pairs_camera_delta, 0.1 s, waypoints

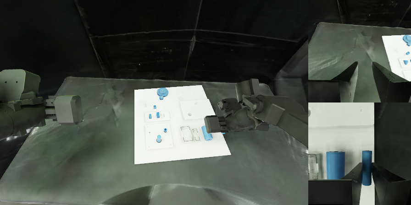R 278 101 534, -1 37 93, 100 -6 3, 11. L -250 4 351, 2 -21 98, 100 -1 -3, 21. Camera 551, -1 -59 -81

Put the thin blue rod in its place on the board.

R: position x=-48 y=+2 z=-5 rotation rx=-0.3 ry=+0.5 rz=+0.1 grip=-4 | L: position x=+0 y=+0 z=+0 rotation rx=+0.0 ry=-0.1 rz=+0.2 grip=+1
